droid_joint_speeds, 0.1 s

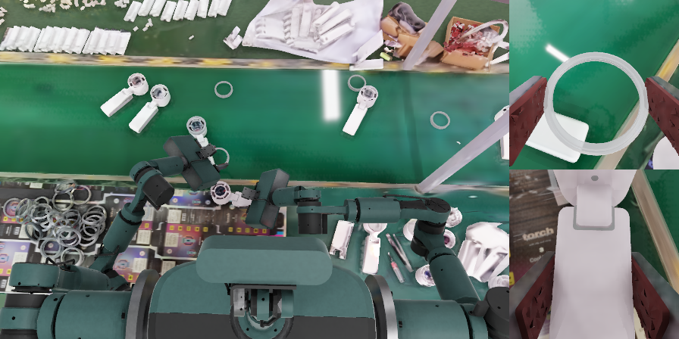R joints 150 -89 1 94 41 -61 -158, 331 44 46, 17 54 -82, 96 -29 1, 36. L joints -97 -96 132 -121 -4 83 12, 444 127 95, 44 -54 -72, -79 -61 -4, 55. Camera -13 7 1197, 36 1 -93, 3 -100 0

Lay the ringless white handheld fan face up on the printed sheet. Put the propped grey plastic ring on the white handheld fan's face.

[0.20, 0.01, -0.28, 0.06, 0.14, 0.21, 0.07, 0.77, 0.07, 0.05, 0.07, -0.14, 0.00, 0.12, 0.00, 0.49]
